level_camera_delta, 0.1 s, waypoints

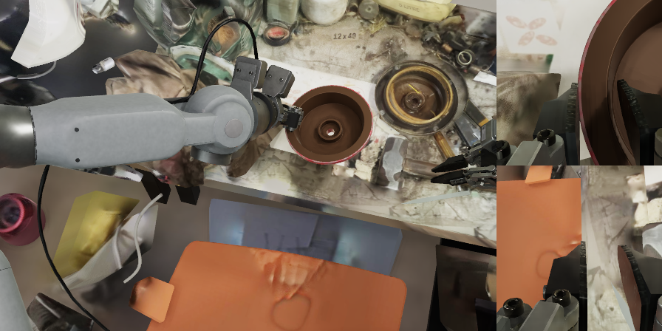R 315 955 326, -73 68 0, 24 25 94, 21. L 84 1003 462, 41 82 39, 88 -25 -41, 21. Camera 1098, 0 94 34, 100 0 0

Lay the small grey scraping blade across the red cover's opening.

R524557499517468471501 L510521513508499527479
